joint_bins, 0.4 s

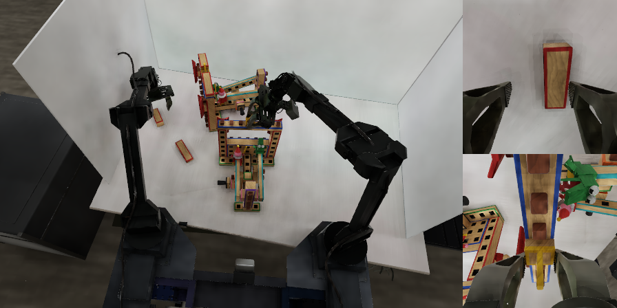R joints 26 14 1 28 65 103, 372 4 239, -3 47 -88, -100 -4 1, 30. L joints 10 51 -30 -2 70 -16, 538 384 55, -2 -2 -100, -44 90 -1, 61. Camera -197 31 996, 50 3 -87, 7 -100 1

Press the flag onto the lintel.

128 128 128 128 128 128 0 129 129 127 127 128 129 229
